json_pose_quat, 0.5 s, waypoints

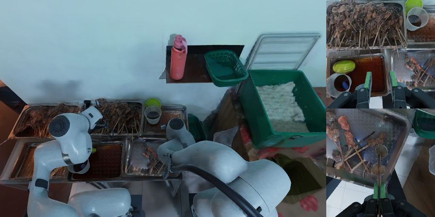R 316 -71 221, 3 2 -100, 32 -95 -1, 5. L 349 313 483, 48 -1 -88, -1 -100 1, 34. Camera -89 -6 1277, 56 -1 -83, -2 -100 0
{"right": {"position": [0.316, -0.071, 0.221], "rotation": [0.006, -0.987, -0.162, -0.016], "gripper": 0.005}, "left": {"position": [0.349, 0.313, 0.483], "rotation": [0.005, 0.968, -0.002, 0.249], "gripper": 0.034}}

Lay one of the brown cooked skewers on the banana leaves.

{"right": {"position": [0.307, -0.294, 0.316], "rotation": [0.014, -0.984, -0.153, -0.087], "gripper": 0.000}}
